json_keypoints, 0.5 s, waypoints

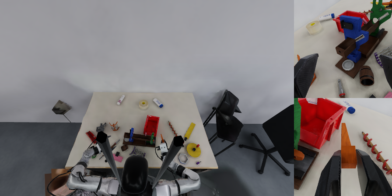R 324 -164 108, 97 9 -24, 16 -94 29, 16. L 265 217 194, 65 -71 -27, -76 -60 -24, 81. Camera -49 -47 1061, 65 3 -76, 6 -100 1
{"right": {"points": [207.6, -174.9, 136.4, 321.0, -147.5, 103.0, 326.6, -181.0, 113.3]}, "left": {"points": [187.5, 302.5, 225.8, 226.7, 186.5, 181.3, 303.9, 247.4, 206.2]}}

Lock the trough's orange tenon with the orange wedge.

{"right": {"points": [179.0, -135.0, 100.2, 293.8, -122.3, 65.9, 294.7, -142.3, 67.3]}, "left": {"points": [185.8, 365.7, 204.5, 214.5, 244.1, 167.2, 295.4, 306.7, 165.3]}}
